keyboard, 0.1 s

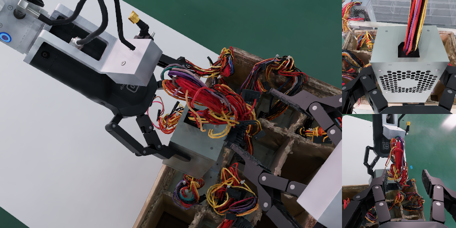R 81 372 131, -51 54 67, 56 -38 73, 55. L 40 581 193, 81 49 -33, -38 1 -92, 84. Camera 999, 0 94 35, 100 0 0

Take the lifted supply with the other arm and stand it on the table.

R> d9 r4 s9 e1 L> a19 f1 w13 q2 x41
